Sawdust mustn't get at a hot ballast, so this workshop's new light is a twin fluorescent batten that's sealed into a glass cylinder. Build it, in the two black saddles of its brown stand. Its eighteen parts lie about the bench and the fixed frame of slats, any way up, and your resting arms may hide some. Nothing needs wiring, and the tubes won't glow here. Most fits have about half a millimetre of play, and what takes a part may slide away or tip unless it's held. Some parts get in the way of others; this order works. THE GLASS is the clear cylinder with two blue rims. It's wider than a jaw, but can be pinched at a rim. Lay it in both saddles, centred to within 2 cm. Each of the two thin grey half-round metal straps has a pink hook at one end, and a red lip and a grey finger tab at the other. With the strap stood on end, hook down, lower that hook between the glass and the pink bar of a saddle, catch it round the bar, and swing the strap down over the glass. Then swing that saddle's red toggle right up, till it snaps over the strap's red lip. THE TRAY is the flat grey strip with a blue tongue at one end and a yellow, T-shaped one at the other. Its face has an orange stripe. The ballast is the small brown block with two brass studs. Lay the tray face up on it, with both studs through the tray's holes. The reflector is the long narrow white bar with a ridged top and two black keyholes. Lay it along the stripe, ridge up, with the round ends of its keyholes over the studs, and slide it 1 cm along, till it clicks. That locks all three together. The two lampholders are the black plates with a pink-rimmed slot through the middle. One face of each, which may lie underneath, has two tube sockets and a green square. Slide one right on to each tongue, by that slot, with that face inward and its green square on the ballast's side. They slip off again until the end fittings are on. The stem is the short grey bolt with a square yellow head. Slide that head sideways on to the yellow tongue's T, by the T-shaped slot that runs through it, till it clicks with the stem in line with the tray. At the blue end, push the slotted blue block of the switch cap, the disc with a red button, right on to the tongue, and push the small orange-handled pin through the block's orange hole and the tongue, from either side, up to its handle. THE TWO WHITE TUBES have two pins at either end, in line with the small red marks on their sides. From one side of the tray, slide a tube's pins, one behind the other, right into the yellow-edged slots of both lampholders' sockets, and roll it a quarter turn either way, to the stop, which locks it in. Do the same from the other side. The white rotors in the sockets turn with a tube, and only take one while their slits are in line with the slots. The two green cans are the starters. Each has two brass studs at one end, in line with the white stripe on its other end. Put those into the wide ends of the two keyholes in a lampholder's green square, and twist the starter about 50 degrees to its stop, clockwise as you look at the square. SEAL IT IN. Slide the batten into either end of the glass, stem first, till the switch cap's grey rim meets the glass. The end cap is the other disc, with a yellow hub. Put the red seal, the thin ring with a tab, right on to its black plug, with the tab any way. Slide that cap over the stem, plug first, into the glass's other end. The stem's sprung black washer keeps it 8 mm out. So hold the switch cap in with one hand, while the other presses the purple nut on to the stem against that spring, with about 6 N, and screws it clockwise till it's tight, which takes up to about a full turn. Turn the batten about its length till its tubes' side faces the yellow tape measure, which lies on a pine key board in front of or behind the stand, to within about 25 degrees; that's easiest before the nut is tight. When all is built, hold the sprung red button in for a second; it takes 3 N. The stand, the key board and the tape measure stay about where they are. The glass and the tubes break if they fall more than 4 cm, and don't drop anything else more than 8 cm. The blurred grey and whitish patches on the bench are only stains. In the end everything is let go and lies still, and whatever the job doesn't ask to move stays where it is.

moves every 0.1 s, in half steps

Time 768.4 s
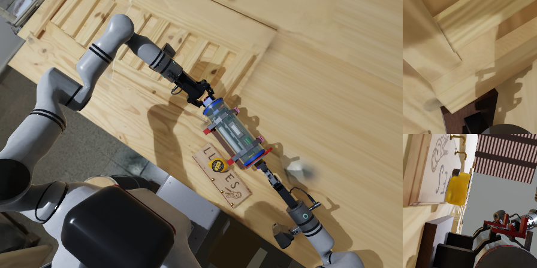C577 R530662259441499581485402488027e538633177 L491663310566565461573458554032e404614301

R497500503479500530490 L504500493
R497500503479498530490 L504500493
R500500500500500500490 L504500493
R500500500500500500490 L504500493
R501500499494500508490 L504500493
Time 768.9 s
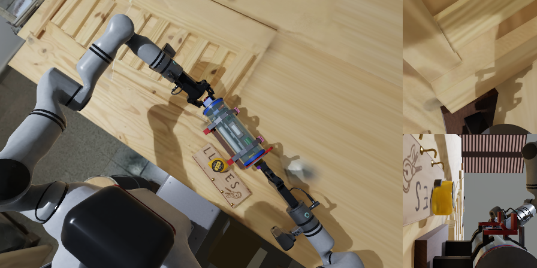C577 R530662259441499581499400498027e538633177 L492663310566565461573458554032e404614301

L506498494
L506498494
L504500496
L504500496
L503500494
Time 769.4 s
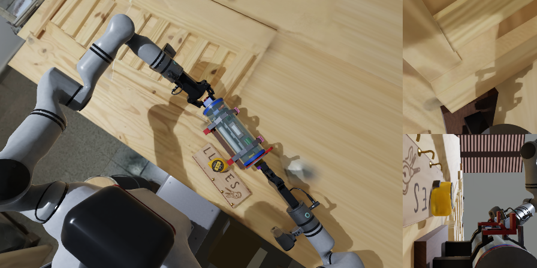C577 R530662259441499581499400499027e538633177 L492663310566565461573458554032e404614301

R500500500509500486490 L504500496
R500500500519498473490 L503498497
R501500499521498470490 L501498499
R501500499520500472490
R504500496513502482490 L500500500
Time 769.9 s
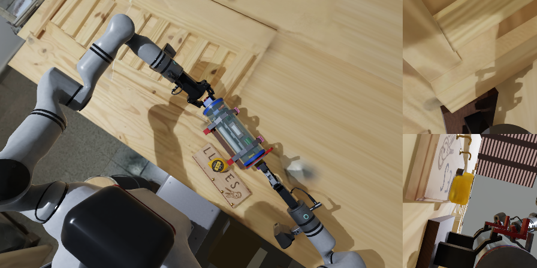C577 R530662258440500580478404483027e539632178 L492663310566564461573458554032e404614301

R504500493506502492490
R503500494499500501490
R504500496494500508490
R504500496487500518490
R501500499481500527490
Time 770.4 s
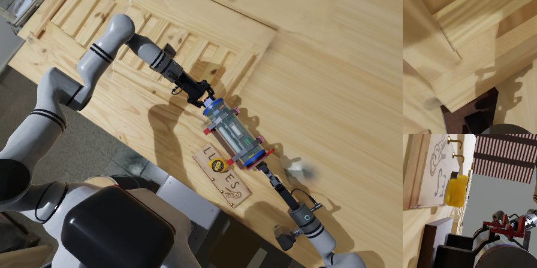C577 R530662258441500580484402487027e539632178 L492663309566564461573458554032e405614301

R501500499479500530490
R501500499477500528490
R501500499479500527490
R501500499481500527490
R500500500480500528490
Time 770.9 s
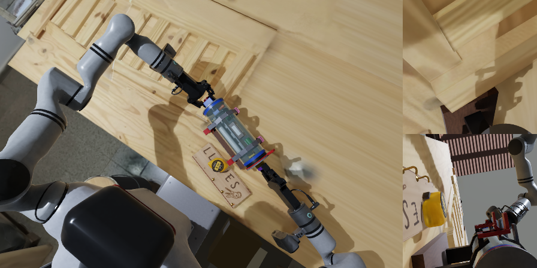C577 R530662257440500580511401508027e539632178 L492663309566564461573458554032e405614301

R500500500479500530490
R499500501480500528490
R499498504480500528490
R497498506480500528490 L501500499
R496498504480500528490
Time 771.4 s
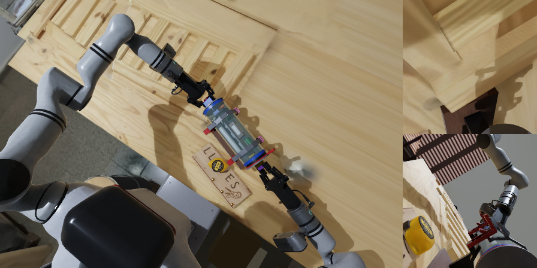C577 R530662258440500580538412529027e539632178 L492663310566564461573458554032e405614301

R496498504480500528490 L503500497
R497498506481500527490 L503500497
R497498506491500514490 L503500497
R499498504 L503500497
R500498503 L503500497
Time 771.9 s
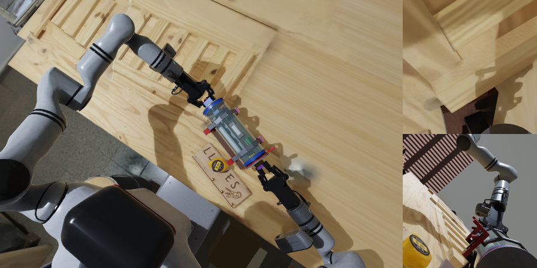C577 R530662258440500580553425539027e539632177 L492663310566564461573458554032e405614301

R500498503 L503500497
R499498504 L503500497
R499498504 L503500497
R500498503 L503500497
R500498503 L503500497
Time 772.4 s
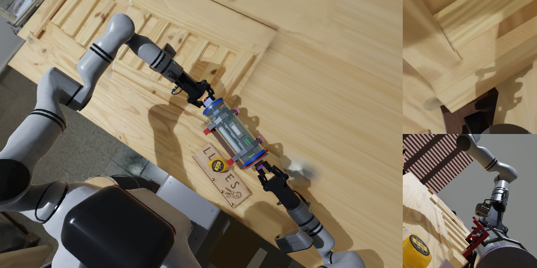C577 R530662258440500580553425539027e539632178 L492663310566564461573458554032e405614301

R499498504 L503500497
R499498504 L503500497
R500498503 L503500497
R500498503484502524490 L503500497
R499498504468500545490 L503500497
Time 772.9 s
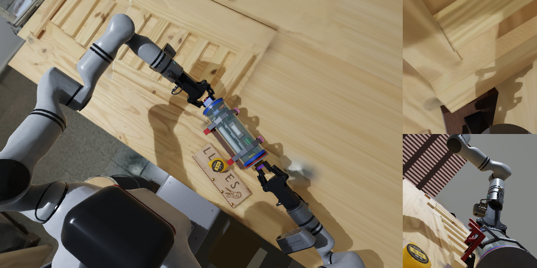C577 R529662258440500580562436546027e539632177 L492663310566564461573458554032e405614301

R499498504466500548490 L503500497
R499498504464500549490 L503500497
R499498504466500548490 L503500497
R500498503466500548490 L503500497
R500496503464500549490 L503500497
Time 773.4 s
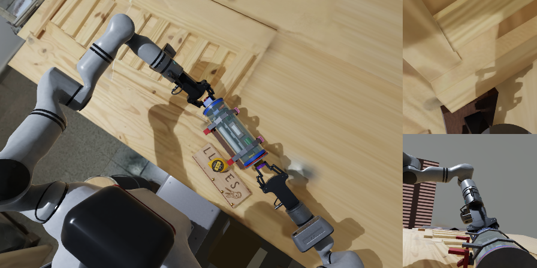C577 R529663258440500580580492560027e539632177 L492663310566564461573458554032e405614301

R500496503464500549490 L503500497
R500498503466502548490 L503500497
R500498503466502548490 L503500497
R501498504466500548490 L503500497
R501496504466500548490 L503500497
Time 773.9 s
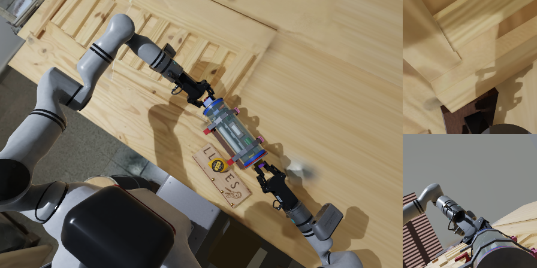C577 R529663258440499580572544554027e539632176 L492663310566564461573458554032e405614301

R501496504464500549490 L503500497
R501498504466502548490 L503500497
R501498504466502548490 L503500497
R503498503466500548490 L503500497
R503498503464500549490 L503500497
